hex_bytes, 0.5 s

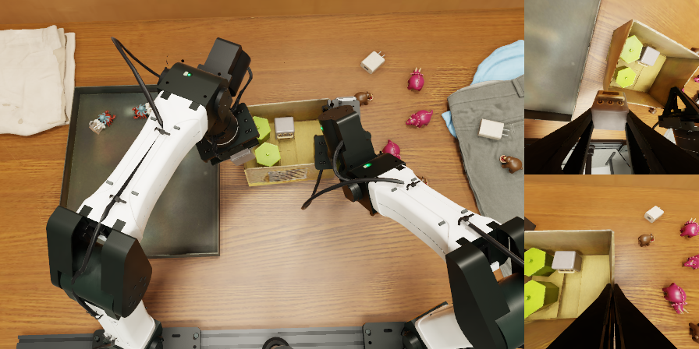R 137 809 372, -4 75 66, 100 -1 7, 4. L -50 738 319, 21 98 7, 90 -22 37, 40. Camera 898, -1 94 34, 100 1 0

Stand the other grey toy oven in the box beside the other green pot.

800800800800800800FFF8A6AC88D170379F995BA4
